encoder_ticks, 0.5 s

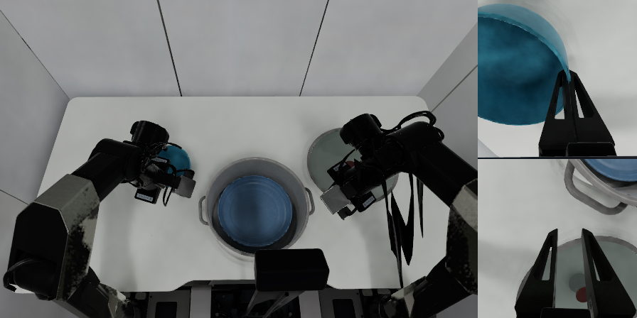R joints 24 103 -92 73 17 -100, 236 -171 134, -4 31 -95, 82 55 14, 23. L joints -18 101 -73 48 -1 90, 298 239 74, 22 -7 -97, -93 29 -23, 4. Camera 6 53 764, 47 -2 -88, -1 -100 1
2325,3222,1005,2878,2238,909,23,1848,3202,1215,2589,2039,3076,4

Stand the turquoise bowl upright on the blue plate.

2210,3189,1085,2865,2318,1031,24,1848,3202,1215,2589,2039,3076,0
